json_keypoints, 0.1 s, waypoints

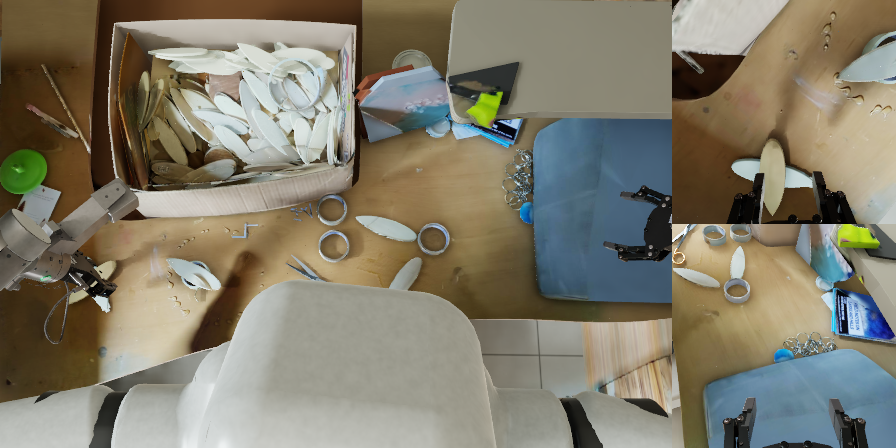R 284 -408 152, 36 61 -71, 93 -33 18, 69. L 211 385 48, 2 -8 -100, -69 -72 4, 45. Camera 52 6 1021, 25 0 -97, 1 -100 0
{"right": {"points": [241.8, -481.3, 236.4, 243.2, -393.3, 143.4, 325.7, -422.3, 159.8]}, "left": {"points": [208.5, 394.8, 167.8, 189.0, 361.8, 49.5, 233.9, 409.1, 46.9]}}

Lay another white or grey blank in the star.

{"right": {"points": [243.9, -481.0, 237.0, 243.3, -393.5, 143.3, 327.4, -421.5, 160.0]}, "left": {"points": [208.3, 403.8, 165.8, 186.7, 373.7, 46.9, 232.8, 421.5, 45.0]}}
